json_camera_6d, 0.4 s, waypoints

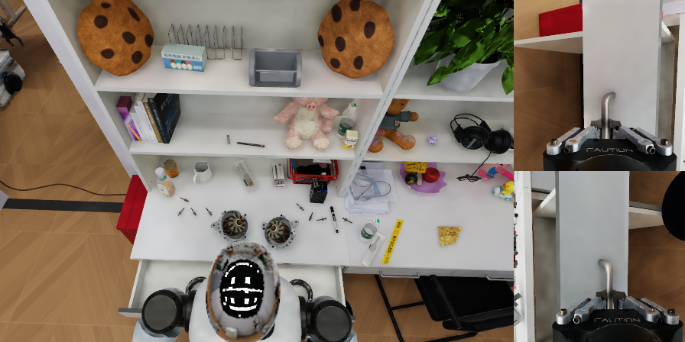R 210 667 1300, 4 -43 90, -2 90 43, 10. L -387 648 1307, 4 -43 90, 3 -90 -43, 10. Camera 1368, 1 -57 -82
{"right": {"position": [0.210, 0.667, 1.300], "rotation": [0.999, 0.033, -0.024, -0.020, 0.904, 0.426], "gripper": 0.010}, "left": {"position": [-0.387, 0.648, 1.307], "rotation": [-0.999, -0.044, 0.028, 0.027, -0.904, -0.427], "gripper": 0.010}}

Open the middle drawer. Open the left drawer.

{"right": {"position": [0.209, 0.665, 1.298], "rotation": [0.999, 0.029, -0.023, -0.017, 0.903, 0.430], "gripper": 0.032}, "left": {"position": [-0.388, 0.648, 1.307], "rotation": [-0.999, -0.051, 0.015, 0.040, -0.901, -0.431], "gripper": 0.000}}
